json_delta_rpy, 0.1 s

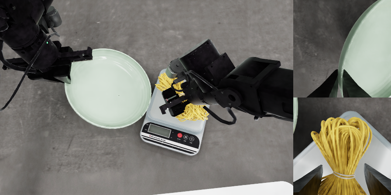R 297 -100 60, 40 26 -88, 40 -91 -8, 54. L 316 152 145, -2 -18 -98, -9 -98 18, 6. Camera 38 8 612, 43 -4 -90, -10 -100 0

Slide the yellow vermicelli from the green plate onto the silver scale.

{"right": {"position": {"x": -3.0, "y": -3.1, "z": 17.9}, "rotation": {"roll": -0.3, "pitch": 0.0, "yaw": 0.1}, "grip": 0.68}, "left": {"grip": 0.00}}
